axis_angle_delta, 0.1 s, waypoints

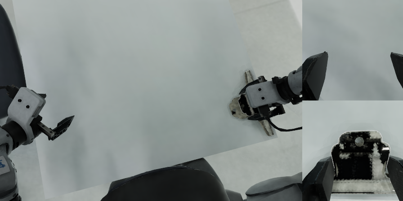R 182 -267 22, 0 52 -85, 100 -1 -1, 61. L 282 174 107, 44 -60 -66, -78 -62 4, 78. Camera 103 8 722, 22 -6 -97, -28 -96 0

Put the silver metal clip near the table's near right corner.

right position: -0.1 0.2 -0.2; rotation: 0.19 0.57 0.80 0.5; gripper: 2.0
left position: 0.0 0.0 0.0; rotation: 0.35 -0.38 -0.85 0.6; gripper: 8.0
